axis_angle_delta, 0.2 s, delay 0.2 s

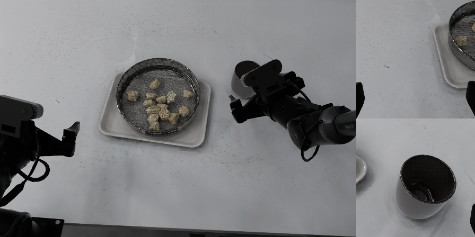R 366 -143 86, 76 29 -59, 49 -84 22, 104. L 212 279 141, 83 -8 -56, -15 -99 -8, 105. Camera -97 -5 726, 50 4 -87, 9 -100 0

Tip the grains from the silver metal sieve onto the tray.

right position: -1.0 3.1 0.8; rotation: -0.74 0.10 0.66 21.2; gripper: 9.7
left position: 3.6 -1.9 0.1; rotation: -0.26 -0.37 -0.89 3.2; gripper: 9.0
